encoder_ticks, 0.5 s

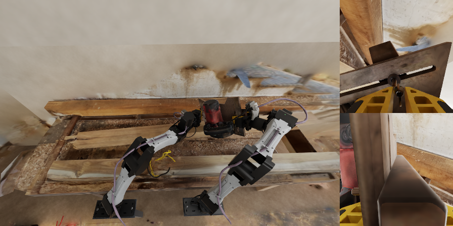R joints -49 114 117 -87 -67 -78, 368 -418 301, 72 58 -39, 59 -80 -9, 32. L joints -48 133 102 21 -6 -110, 472 -258 206, 75 -65 -16, 32 13 94, 11. Camera -61 -54 871, 63 -1 -78, -3 -100 0
1490,3346,3381,1055,1287,1160,32,1505,3563,3212,2289,1975,802,11

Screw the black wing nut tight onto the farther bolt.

1507,3347,3382,1048,1281,1178,0,1500,3596,3259,2275,1982,803,0
